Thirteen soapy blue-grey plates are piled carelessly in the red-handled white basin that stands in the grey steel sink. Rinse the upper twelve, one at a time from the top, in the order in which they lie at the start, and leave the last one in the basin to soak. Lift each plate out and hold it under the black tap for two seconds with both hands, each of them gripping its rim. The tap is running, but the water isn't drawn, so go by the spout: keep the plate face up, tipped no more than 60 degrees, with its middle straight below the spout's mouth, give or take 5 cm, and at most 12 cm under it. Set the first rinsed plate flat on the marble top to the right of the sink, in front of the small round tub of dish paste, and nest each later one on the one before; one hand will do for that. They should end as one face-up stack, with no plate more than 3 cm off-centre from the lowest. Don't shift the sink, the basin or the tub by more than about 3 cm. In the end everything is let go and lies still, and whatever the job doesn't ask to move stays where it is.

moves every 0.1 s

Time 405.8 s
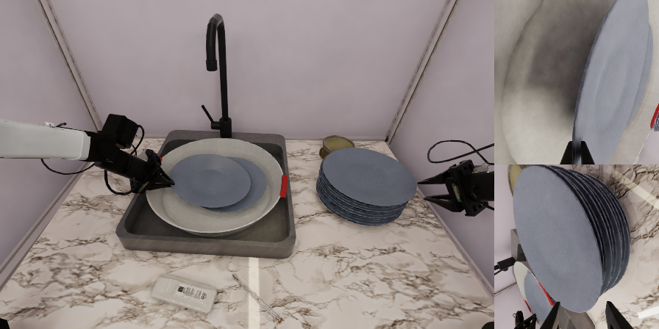C540 R607600355465570562536571439037 L449623376559575529569434530006

R488424499507492505500 L497507500498499501494
R463427503508489507500 L497503499499499500494
R441439507508487509500 L499500499500500498494
R419462511506485511500 L499488499503500492494
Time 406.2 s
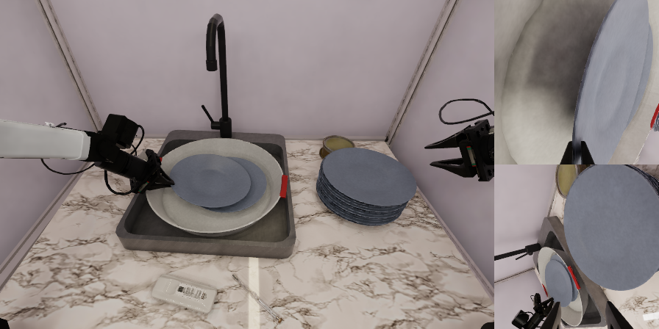C540 R599579359456563564540578451037 L449623376559575529569434530006

R409473516505486513500 L500477499506501487494
R412473524508489513500 L500461500510501481494
R416470533510492512500 L502445502513501476494
R418470539512494511500 L507430508514501474495
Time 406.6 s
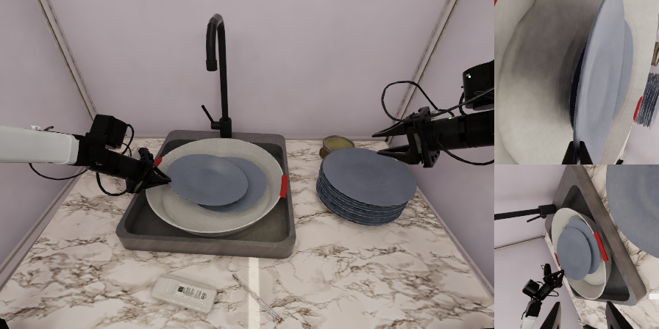C540 R569574363438555555539583461037 L448618375567566534559425528004

R419469541513495511500 L512419513514501473500
R418467541514495512500 L517411517514500474500
R418465541514494512500 L520402520515501473500
R422465540514495512500 L525386523519502472500
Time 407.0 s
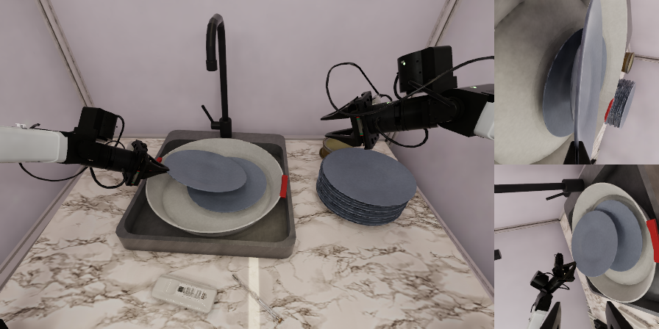C540 R542569372427546551536589472037 L448609378572557539545418536003

R425466538513496511500 L528372525523504471498
R439471534511498509500 L526372521524505474498
R449473531509500507500 L522379514524507477498
R465478525507502506500 L519397505521508483498
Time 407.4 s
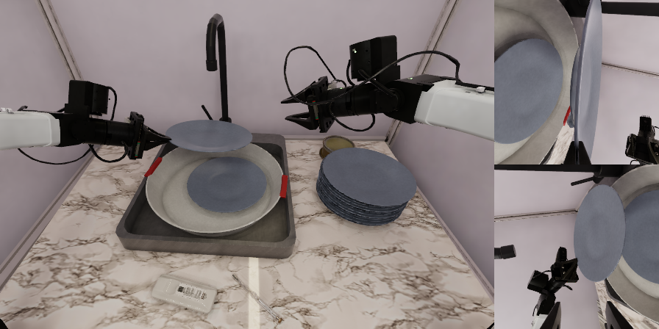C540 R522564382421537549532593480037 L451589386577543547529410534003

R475482520505503504500 L517411499520509487498
R484486514504504504500 L515423496519510490498
R488488511503503503500 L514431493518510491498
R492491506502503502500 L514437492518510492498
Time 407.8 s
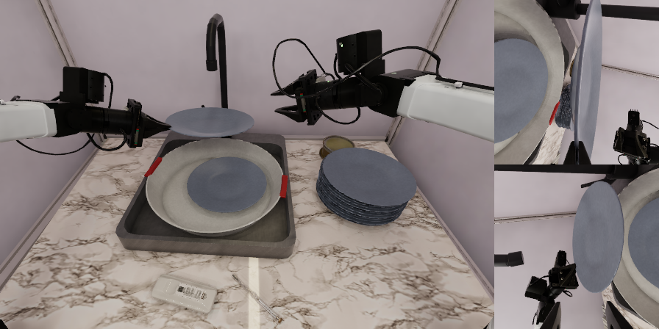C540 R518562385421535550530594482037 L452583388578539548526409533003

R494492505502503502500 L513440492518510492498
R496493502502503502500 L513441492518510493498
R496495502501502502500 L513440492519510493498
R497495502502502502500 L513440493520510493498
